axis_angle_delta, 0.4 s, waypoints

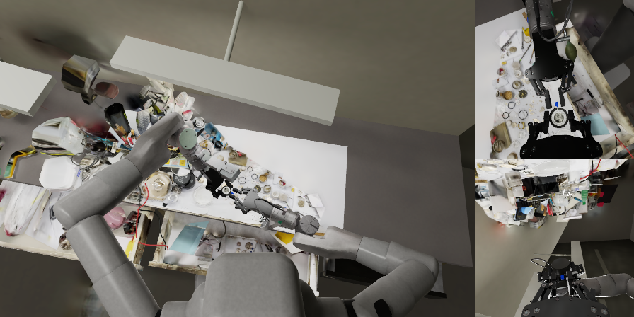R 372 27 180, 47 88 1, -88 47 11, 17. L 388 58 189, -34 -46 -82, -81 59 0, 33. Camera 44 35 1190, 41 -2 -91, -4 -100 0

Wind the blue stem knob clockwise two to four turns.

right position: -0.1 0.1 -0.1; rotation: 0.47 0.88 0.02 24.0; gripper: 0.0
left position: 0.1 -0.1 0.0; rotation: -0.60 -0.53 0.60 0.1; gripper: 2.2
